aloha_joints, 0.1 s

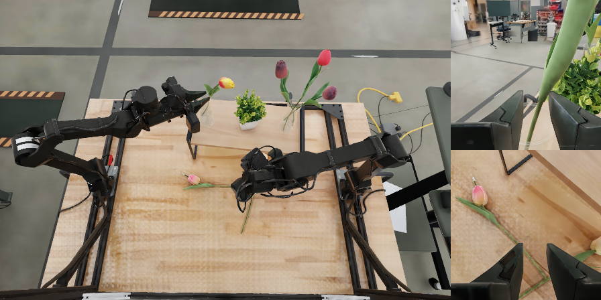R joints 15 98 86 -57 30 56, -5 -62 198, 43 42 -80, 67 -74 -3, 18. L joints 27 75 46 23 -2 2, 203 77 301, 48 -87 -9, -87 -48 -3, 20. Camera -310 14 1014, 42 -1 -91, 1 -100 1
[0.467, 1.314, 0.810, 0.397, -0.035, 0.030, 0.25, 0.255, 1.710, 1.498, -0.992, 0.531, 0.969, 0.22]

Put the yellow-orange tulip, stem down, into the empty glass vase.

[0.467, 1.315, 0.810, 0.398, -0.035, 0.030, 0.25, 0.236, 1.408, 1.351, -0.960, 0.411, 0.678, 0.31]
